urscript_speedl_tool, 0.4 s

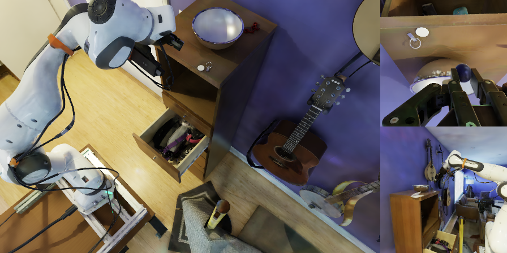R -41 599 627, 43 74 51, -75 -2 66, 20. Camera 1327, 0 89 45, 100 0 0

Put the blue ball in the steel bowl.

speedl(in_tool([-0.002, 0.001, 0.000, 0.00, 0.00, 0.00]), a=5)
rq_move(255)
